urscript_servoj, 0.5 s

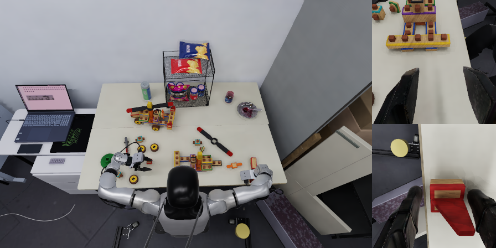R joints -62 -91 108 32 17 -29 42, 180 -400 18, 0 -1 -100, 100 2 0, 44. L joints -68 94 -95 9 -70 -33 -73, 226 180 136, 1 -86 -51, -100 -1 -1, 45. Camera -157 8 1169, 53 -2 -85, -1 -100 2
servoj([-1.0901, -1.5921, 1.8778, 0.5542, 0.3037, -0.5101, 0.7385]) # right
rq_move(119) # right
servoj([-1.1838, 1.6400, -1.6554, 0.1574, -1.2237, -0.5730, -1.2776]) # left
rq_move(117) # left

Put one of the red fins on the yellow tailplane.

servoj([-1.0841, -1.5819, 1.8809, 0.5772, 0.3132, -0.5284, 0.7362]) # right
rq_move(255) # right
rq_move(116) # left
